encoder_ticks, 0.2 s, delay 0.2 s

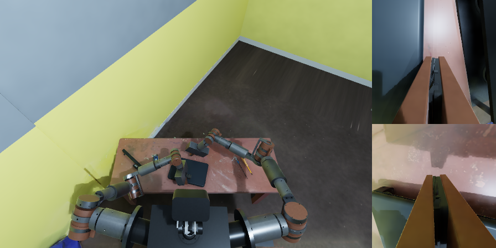R joints -25 82 18 -55 70 64 64, 518 -20 61, 11 36 -93, -16 -92 -37, 0. L joints -120 -99 144 -84 -45 98 23, 313 17 39, -34 -24 -91, -94 18 31, 0. Camera -129 12 1384, 57 1 -82, 3 -100 1
1762,2980,2256,1426,2839,2777,2775,0,684,925,3686,1097,1540,3158,2305,0

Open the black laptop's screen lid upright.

1762,2980,2256,1426,2839,2777,2774,0,697,922,3686,1000,1547,3225,2245,0
